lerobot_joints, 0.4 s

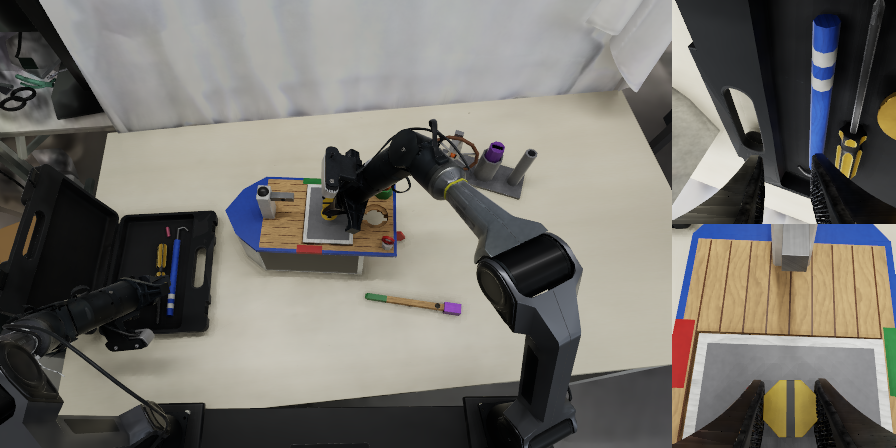R joints 18 121 -95 40 58 -83, 396 -2 160, 4 61 -79, 100 -4 2, 25. L joints 39 91 -26 -75 38 -83, 269 342 83, 56 -32 -76, 1 92 -38, 26. Camera 0 -11 866, 45 0 -90, -3 -100 -1
{"right_j1.pos": 18.0, "right_j2.pos": 120.9, "right_j3.pos": -95.0, "right_j4.pos": 40.2, "right_j5.pos": 57.6, "right_j6.pos": -83.3, "right_grip.pos": 26, "left_j1.pos": 38.6, "left_j2.pos": 91.2, "left_j3.pos": -25.7, "left_j4.pos": -74.9, "left_j5.pos": 38.1, "left_j6.pos": -82.9, "left_grip.pos": 26}

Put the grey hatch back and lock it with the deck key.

{"right_j1.pos": 18.0, "right_j2.pos": 121.8, "right_j3.pos": -95.3, "right_j4.pos": 40.6, "right_j5.pos": 57.8, "right_j6.pos": -83.4, "right_grip.pos": 0, "left_j1.pos": 38.7, "left_j2.pos": 91.2, "left_j3.pos": -25.7, "left_j4.pos": -74.9, "left_j5.pos": 38.1, "left_j6.pos": -82.9, "left_grip.pos": 26}
